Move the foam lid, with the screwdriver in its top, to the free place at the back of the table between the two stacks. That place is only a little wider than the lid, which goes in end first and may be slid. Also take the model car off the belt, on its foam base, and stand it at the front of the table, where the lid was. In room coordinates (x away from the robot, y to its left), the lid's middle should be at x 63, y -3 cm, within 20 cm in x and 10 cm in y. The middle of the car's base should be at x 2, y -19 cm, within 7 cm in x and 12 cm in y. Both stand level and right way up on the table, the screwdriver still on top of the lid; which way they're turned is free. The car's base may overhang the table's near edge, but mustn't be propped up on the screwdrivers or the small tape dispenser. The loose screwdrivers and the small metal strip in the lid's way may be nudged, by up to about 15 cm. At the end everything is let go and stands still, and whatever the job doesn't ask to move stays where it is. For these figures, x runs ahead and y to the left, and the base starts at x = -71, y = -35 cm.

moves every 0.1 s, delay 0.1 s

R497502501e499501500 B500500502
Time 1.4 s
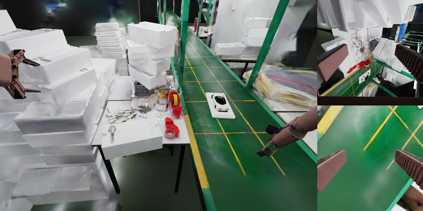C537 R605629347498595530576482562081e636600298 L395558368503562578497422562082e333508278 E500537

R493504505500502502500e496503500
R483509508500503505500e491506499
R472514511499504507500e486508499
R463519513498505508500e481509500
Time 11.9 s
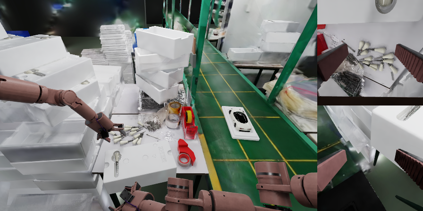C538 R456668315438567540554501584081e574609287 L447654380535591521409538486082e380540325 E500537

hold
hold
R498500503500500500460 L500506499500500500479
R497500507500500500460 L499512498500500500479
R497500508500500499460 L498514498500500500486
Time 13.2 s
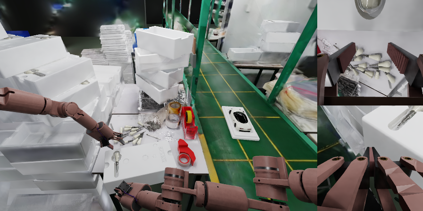C538 R454668322438567540555501584000e571606289 L446666378535591521409538486060e380548326 E500537

R499500506 L501505493
R499500506 L501502494
R498500509 L502500492
R498499508 L501500493
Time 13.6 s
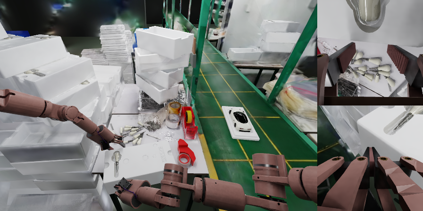C538 R453668326438567540555501584000e570605290 L447668374535591520409538486060e380548326 E500537

R499498506 L501500495
R499495504 L500498496
R499493503 L500496497
R499481502 L500484498
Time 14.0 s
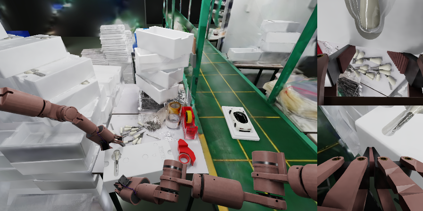C538 R452667327438568539555502584000e570603292 L447667374535591522408538487060e380546325 E500537

R500470501 L500474499
R499481501 L501483500
R499495502 L501496500
hold
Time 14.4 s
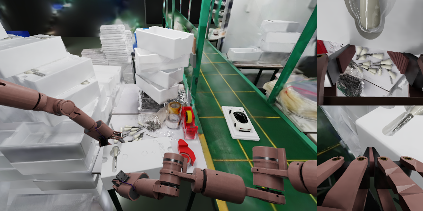C538 R452659327438568539555502584000e570602294 L447660374535591522408538487061e379540325 E500537

hold
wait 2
R506495502 L495496497499491500500
R513491504502499501500 L491492495499482500500
R515490505 L490490495500481500500
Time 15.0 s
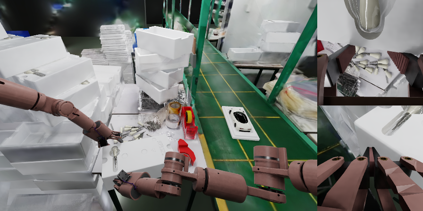C538 R454658327438568539554502584000e572602295 L445659374532591525410538479061e381536325 E500537

R515491505501500501500 L490490494499482500500
R513490505501500502500 L490490493499481500500
R513490506501500502500 L491490492500481500500
R513490507502500502500 L491490491500481500500
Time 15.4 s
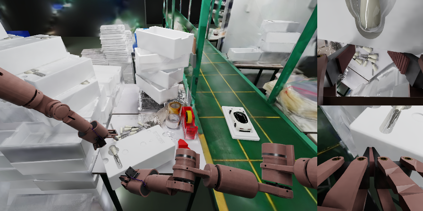C538 R461655329436566540554501584000e579603298 L440654371524591533419538455061e391523323 E500537

R513490508 L491490490499480499500
R512491508501499501500 L492490490499481499500
R510490508502499502500 L493491490500481500500
R505494505 L497495493500489500500
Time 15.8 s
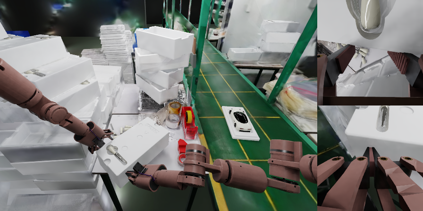C538 R467651332435565541554501584000e586603301 L436650367515591538436538434062e403514319 E500537

R500497502 L501498498
R499498500
R499498500
R499498500
R499498500
R498498501
R498498501
hold
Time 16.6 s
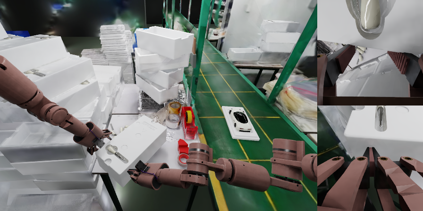C538 R468651333435564541554501584000e588603302 L435650366512591539439538430062e408512316 E500537

R499498500
R504494503 L497496494500490499500
R508490506501500502500 L493492489500482499500
R508488508 L493490488500481500500
R508489509501499502500 L495489487500481499500
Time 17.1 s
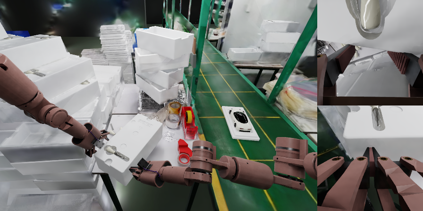C538 R470648335434563542554500584000e591603303 L433648362506591540451538421062e414509313 E500537

R507488510 L496489486500481499500
R507488510502500502500 L497489486500481499500
R505488510 L498489486500481500500
R504488510501499502500 L499489485500482500500
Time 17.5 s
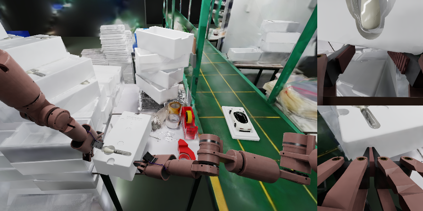C538 R474644339433561542554500584000e596601306 L430644355494592539477537410062e427504304 E500537

R503487510 L500488485501483500500
R503488510501500502500 L501488485501482500500
R501492505 L502493493501491500500
R499497501 L502498500
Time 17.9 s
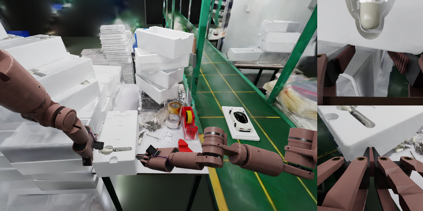C538 R476640344432559543553499585000e599599308 L430640348484592536502537407062e438502292 E500537

R498498499
R498498499
R498498499
R498498499
R498498499
R498498499
R498498499 B506501500
R498498499 B511502500
R498498499 B515503500
R498498499 B518504500
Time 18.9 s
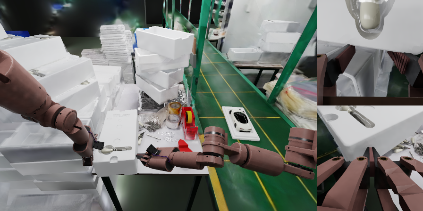C538 R476640345432559544553499585000e599599309 L430639348484592537502538407062e439502292 E500537

R498497499 B519504500
R498497499 B519504500
R498498499 B519504500
R498498499 B519504500
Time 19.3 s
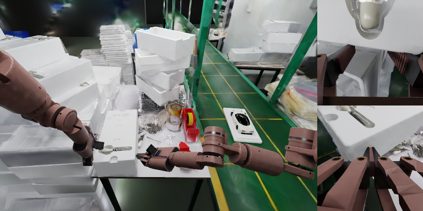C538 R479639344432559544553499585000e601598308 L432639347484592537502538407062e442502291 E500537

R498498499 B519504500
R498498499 B519504500
R498498499 B519504500
R498498499 B519504500
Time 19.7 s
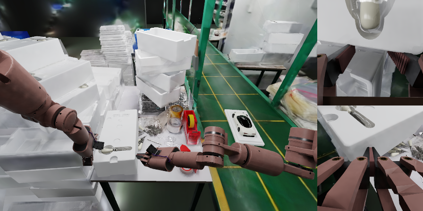C538 R478642343432559543553499585000e601601307 L432642347484592537502538407062e441505290 E500537

R498498499 B519504500
R498498499 B519504500
R498498499 B519504500
R498498499 B519504500
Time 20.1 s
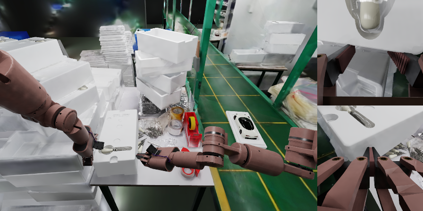C538 R477642345432559544554499584000e599601309 L430642349484592537501538407062e439505292 E500537

R498498499 B519504500
R498498499 B519504500
R498498499 B519504500
R498498499 B519504500
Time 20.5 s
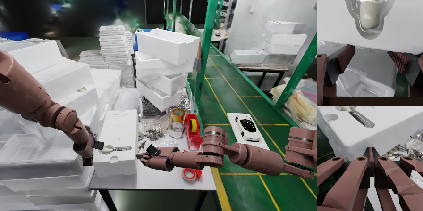C537 R477638345431559542552499586000e600597312 L430638348483592536504538407062e441501292 E500537

R498498499 B519504500
R498498499 B519504500
R498498499 B519504500
R498498499 B519504500
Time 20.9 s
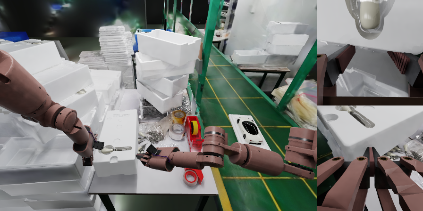C537 R478640345431559543552499585000e601599311 L431640348483592537503538407062e441503292 E500537

R498498499 B519504500
R498498499 B519504500
R498498499 B519504500
R498498499 B519504500
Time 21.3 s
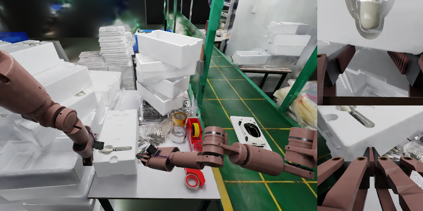C538 R473637347431559543553499585000e596596312 L426637350484592537502538407062e436500294 E500537

R498498499 B519504500
R498498499 B519504500
R498498499 B519504500
R498498499 B519504500
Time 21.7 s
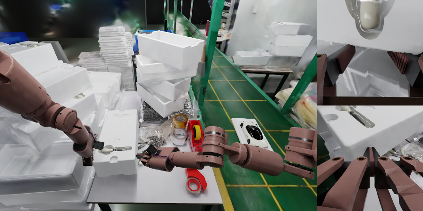C537 R475639348432559544553499585000e597598312 L428639351484592537502538407062e438502295 E500537

R498497499 B519504500
R498498499 B519504500
R498498499 B519504500
R498498499 B519504500
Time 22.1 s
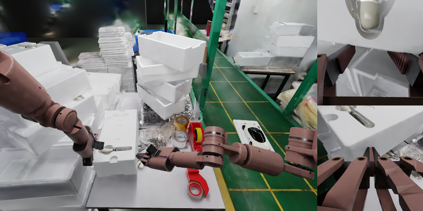C536 R481636350431559543553499585000e604596315 L434636353483592537503538407062e444499296 E500537

R498498499 B519504500
R498497499 B519503500
R498498499 B519503500
R498498499 B519504500
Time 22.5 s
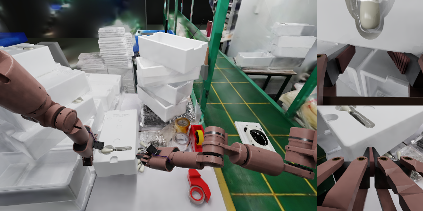C537 R477640343431559543553499585000e600599308 L430640346483592537503538407062e440503290 E500537

R498498499 B519504500
R498498499 B518504500
R498498499 B514503500
R498498499 B509502501
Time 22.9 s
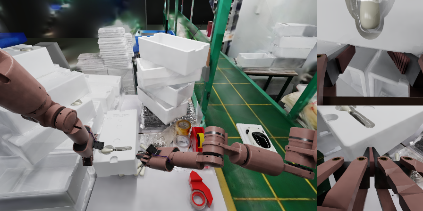C537 R476642345431559543553499585000e599601310 L429642349484592537502538407062e439505292 E500537

R498498499
R498498499
R498498499
R498498499
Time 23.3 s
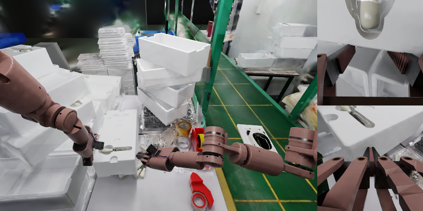C537 R476642345431559543553499585000e599602309 L429642348484592537502538407062e439505292 E500537

R498498499
R497501503 L500504504
R496505507500501501500 L499508509
R496506509 L499509510
R496506508501501501500 L498509510
R497506508 L498509510499501500500
